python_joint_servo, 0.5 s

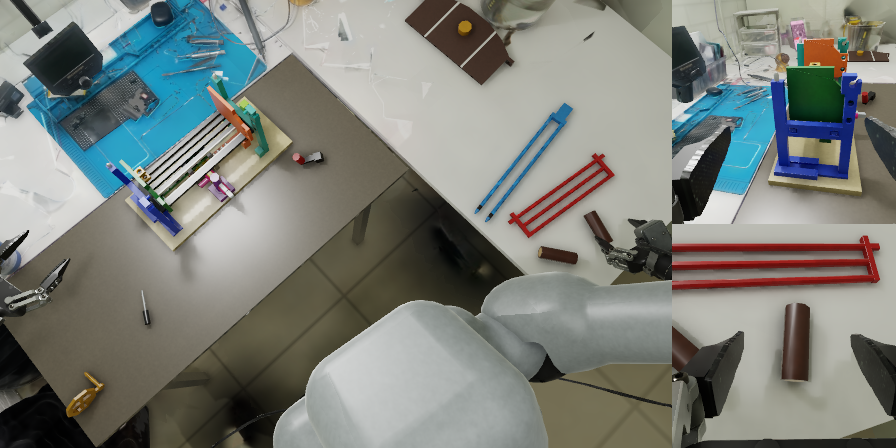R joints -36 -60 -96 121 75 45 -15, 19 -559 79, 61 -20 -77, -10 -98 18, 71. L joints 120 20 -56 -73 -104 -26 72, 525 329 213, 40 -90 -17, -91 -41 1, 83. Camera 98 34 1074, 22 -14 -96, -55 -84 0
right.servo_j([-0.633, -1.040, -1.679, 2.115, 1.312, 0.779, -0.261])
right.gripper.move(0.071)
left.servo_j([2.097, 0.343, -0.986, -1.268, -1.810, -0.453, 1.265])
left.gripper.move(0.083)

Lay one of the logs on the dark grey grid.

right.servo_j([-0.626, -1.082, -1.593, 2.016, 1.523, 0.487, -0.607])
right.gripper.move(0.070)
left.gripper.move(0.084)
